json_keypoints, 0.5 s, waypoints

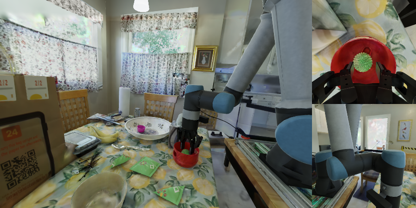R 347 -117 69, -1 0 -100, -72 69 1, 44. Camera 426 452 395, 15 -97 -21, -98 -16 7
{"arm": {"points": [348.1, -117.7, 189.3, 370.4, -139.4, 69.0, 324.3, -95.2, 69.5]}}

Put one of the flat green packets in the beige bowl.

{"arm": {"points": [377.8, -9.0, 225.8, 403.9, -44.5, 105.8, 352.1, 26.4, 105.7]}}
